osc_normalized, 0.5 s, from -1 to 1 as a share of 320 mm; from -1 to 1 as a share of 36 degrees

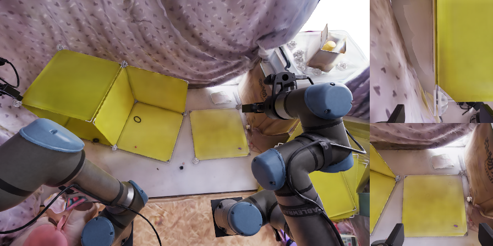R 368 -330 525, 46 0 -89, 0 -100 0, 88. L 553 649 407, 5 -2 -100, -35 -94 0, 87. Camera 64 -7 1098, 41 -8 -91, -9 -99 5

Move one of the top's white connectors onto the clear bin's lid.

[-0.028, 0.005, 0.105, 0.013, -0.254, 0.403, -0.82, 0.000, 0.001, -0.001, 0.000, 0.000, 0.000, -0.99]
